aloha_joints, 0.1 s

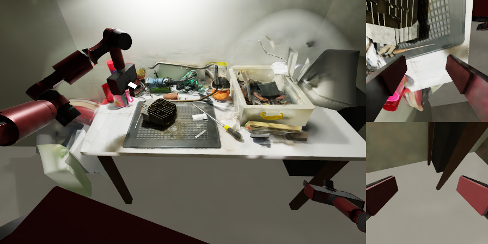R joints 111 -77 -86 -78 18 52 -10, 632 -417 -87, 75 1 -66, 3 -100 1, 92. L joints -155 -66 136 -62 -53 105 65, 673 508 181, 1 0 -100, -100 -3 -1, 60. Torso joints 514. Base. Head 18 42. Camera 87 16 672, 69 25 -68, 32 -95 -3
[-2.697, -1.144, 2.370, -1.082, -0.920, 1.827, 1.138, 0.66, 1.935, -1.337, -1.504, -1.364, 0.321, 0.900, -0.176, 1.00, 0.514, 0.000, 0.000, 0.000, 0.313, 0.732]

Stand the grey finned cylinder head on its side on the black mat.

[-2.697, -1.144, 2.370, -1.082, -0.920, 1.827, 1.137, 0.64, 1.935, -1.337, -1.504, -1.364, 0.321, 0.900, -0.176, 1.00, 0.514, 0.010, -0.001, -0.019, 0.312, 0.731]
